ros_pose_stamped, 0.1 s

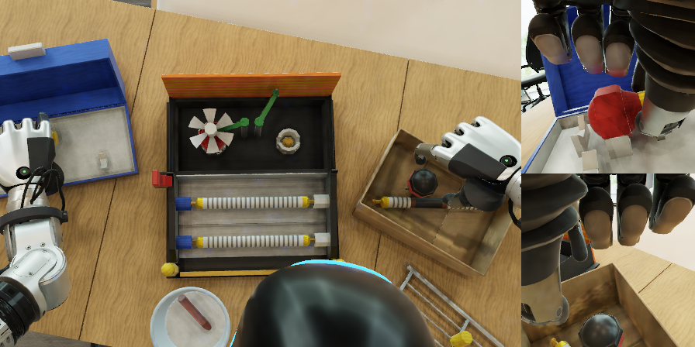R 299 -183 145, -20 19 -96, -75 -66 3, 43, tips -14 -78 138, -14 -135 140, 0 -89 87, 13 -92 84, 29 -94 79. L 272 312 56, 29 21 -93, 89 30 34, 25, tips -7 86 142, -9 123 145, 3 86 87, 16 91 87, 32 92 84. Camera 149 27 879, 16 0 -99, 18 -98 3
right_pose: {position: {x: 0.2993, y: -0.1832, z: 0.1447}, orientation: {x: -0.902, y: 0.409, z: 0.133, w: 0.044}}
right_gripper: {position: 0.0433}
right_thumb: {thumb_x: -0.0138, thumb_y: -0.0785, thumb_z: 0.1378}
right_index: {index_x: -0.0144, index_y: -0.1351, index_z: 0.1397}
right_middle: {middle_x: -0.0001, middle_y: -0.0887, middle_z: 0.0869}
right_ring: {ring_x: 0.0132, ring_y: -0.0917, ring_z: 0.0840}
right_little: {little_x: 0.0294, little_y: -0.0941, little_z: 0.0789}
left_pose: {position: {x: 0.2716, y: 0.3124, z: 0.0559}, orientation: {x: 0.568, y: 0.803, z: 0.172, w: 0.060}}
left_gripper: {position: 0.0248}
left_thumb: {thumb_x: -0.0073, thumb_y: 0.0859, thumb_z: 0.1420}
left_index: {index_x: -0.0089, index_y: 0.1226, index_z: 0.1447}
left_middle: {middle_x: 0.0033, middle_y: 0.0857, middle_z: 0.0874}
left_ring: {ring_x: 0.0164, ring_y: 0.0910, ring_z: 0.0872}
left_little: {little_x: 0.0320, little_y: 0.0919, little_z: 0.0840}

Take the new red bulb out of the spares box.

right_pose: {position: {x: 0.2996, y: -0.1834, z: 0.1449}, orientation: {x: -0.902, y: 0.409, z: 0.133, w: 0.044}}
right_gripper: {position: 0.0468}
right_thumb: {thumb_x: -0.0136, thumb_y: -0.0791, thumb_z: 0.1377}
right_index: {index_x: -0.0142, index_y: -0.1343, index_z: 0.1396}
right_middle: {middle_x: -0.0001, middle_y: -0.0887, middle_z: 0.0867}
left_pose: {position: {x: 0.2706, y: 0.3116, z: 0.0556}, orientation: {x: 0.560, y: 0.809, z: 0.167, w: 0.058}}
left_gripper: {position: 0.0286}
left_thumb: {thumb_x: -0.0071, thumb_y: 0.0865, thumb_z: 0.1418}
left_index: {index_x: -0.0088, index_y: 0.1221, index_z: 0.1446}
